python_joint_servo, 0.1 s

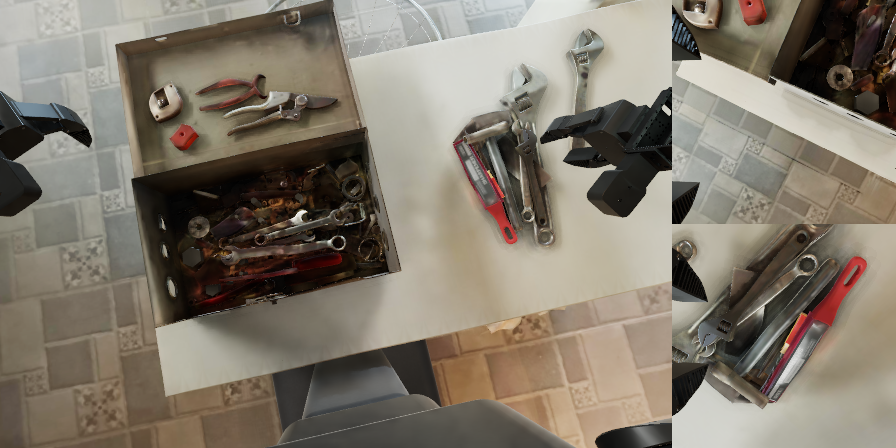R joints 26 -74 -21 -103 27 -35 64, 365 -438 139, 23 12 -97, 69 68 25, 50. L joints -87 57 -85 -72 -9 -50 -85, 485 353 216, 2 2 -100, -42 91 1, 93. Camera 227 -16 772, 14 -3 -99, -21 -98 0
right.servo_j([0.452, -1.285, -0.364, -1.803, 0.475, -0.617, 1.119])
right.gripper.move(0.050)
left.servo_j([-1.518, 0.995, -1.475, -1.259, -0.163, -0.878, -1.486])
left.gripper.move(0.093)

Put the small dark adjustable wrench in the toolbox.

right.servo_j([0.378, -1.613, -0.090, -1.735, 0.489, -0.671, 0.857])
right.gripper.move(0.043)
left.servo_j([-1.531, 1.004, -1.478, -1.186, -0.149, -1.060, -1.479])
